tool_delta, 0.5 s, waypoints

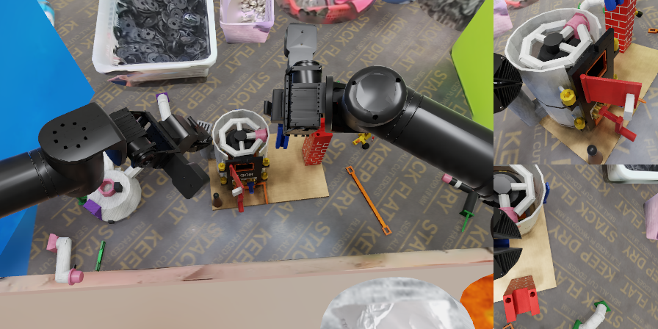R 79 650 412, -4 90 43, 100 6 -2, 10. L -91 716 394, 40 80 44, -66 59 -47, 0. Camera 873, 0 91 42, 100 0 0

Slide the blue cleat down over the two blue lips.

R586414487505532486490
